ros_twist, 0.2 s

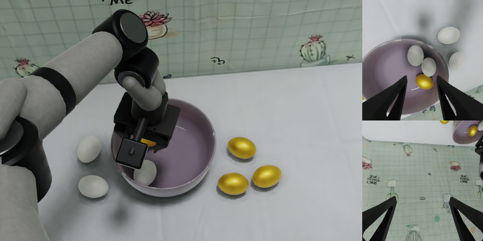R 279 -248 400, 80 3 -60, -1 100 3, 89. L 442 71 122, -5 18 -98, 44 89 14, 50. Camera 23 81 848, 53 -10 -84, -19 -98 0

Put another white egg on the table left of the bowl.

right_twist: {linear: {x: 0.000, y: 0.000, z: 0.000}, angular: {x: 0.00, y: 0.00, z: 0.00}}
right_gripper: {position: 0.089}
left_twist: {linear: {x: -0.023, y: -0.040, z: -0.021}, angular: {x: 0.05, y: -0.04, z: -0.62}}
left_gripper: {position: 0.051}
